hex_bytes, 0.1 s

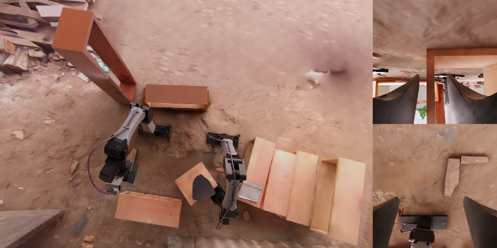R -297 1038 11, -7 89 -46, -99 0 14, 87. L 143 1292 -70, -31 87 39, -80 -1 -60, 37. Camera 1340, 0 97 23, 100 0 0

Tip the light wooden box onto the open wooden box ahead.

80080080080080080000086B7FB7C780380F8097FC
